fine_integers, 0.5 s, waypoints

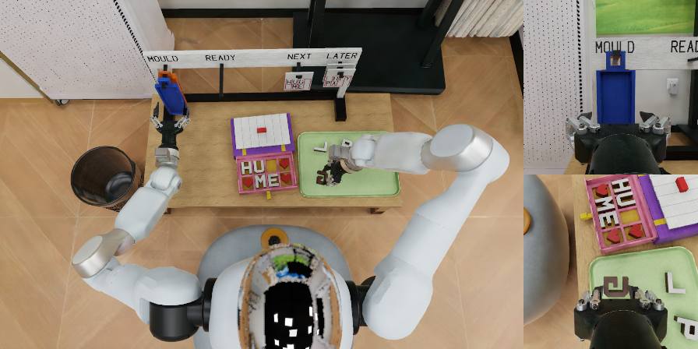R 420 -182 291, 2 31 -95, 99 -12 -2, 48. L 672 366 389, 100 2 -1, 2 -100 0, 93. Camera 32 32 1584, 29 1 -96, 0 -100 -1
41988,-18208,29129,-21749,-19219,-3272,4764,67235,36584,38894,-22228,-181,-22061,9303

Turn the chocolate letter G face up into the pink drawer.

41891,-12848,33182,-18057,-16484,-7714,3712,59345,32719,38897,-27688,-143,-21247,8405
